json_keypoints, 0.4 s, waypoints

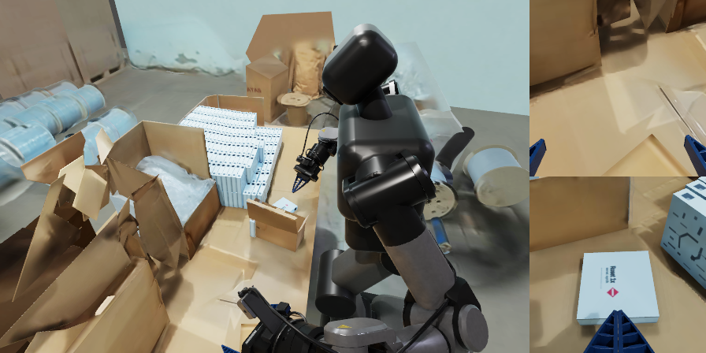R 222 -307 71, 43 69 -58, 85 -53 0, 0. L 244 403 239, 75 -34 -57, -41 -91 1, 101. Camera 122 712 909, 18 -78 -60, -97 -22 0
{"right": {"points": [170.3, -389.6, 140.8, 213.6, -301.2, 71.4, 230.6, -311.8, 71.3]}, "left": {"points": [154.4, 443.4, 307.5, 219.7, 347.6, 239.5, 268.9, 458.1, 238.7]}}

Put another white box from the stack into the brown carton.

{"right": {"points": [168.5, -387.7, 135.2, 195.9, -288.7, 66.2, 246.4, -321.1, 66.0]}}
